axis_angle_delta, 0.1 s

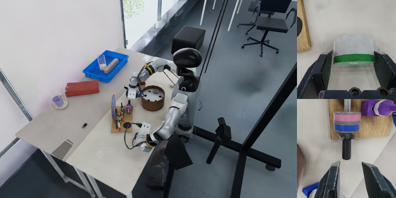R 350 20 86, 21 9 -97, 89 39 23, 27. L 166 228 27, 25 -66 -71, -97 -12 -23, 49. Camera -102 813 966, 26 -66 -70, -93 -38 1

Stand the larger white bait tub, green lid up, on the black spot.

right position: 0.0 0.0 0.0; gripper: 2.6
left position: 0.2 -0.1 2.2; rotation: -0.40 -0.91 -0.09 0.4; gripper: 0.7
